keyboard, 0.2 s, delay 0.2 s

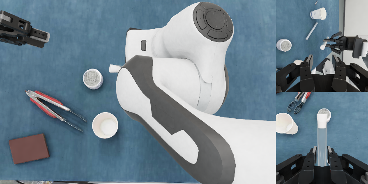R -7 684 187, -34 94 3, 3 -2 100, 20. L -233 573 231, 84 52 -12, 52 -85 -7, 42. Camera 866, -2 98 19, 100 2 0

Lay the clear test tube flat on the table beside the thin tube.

R> d21 f16 s9 q2 l5 x20 L> x1
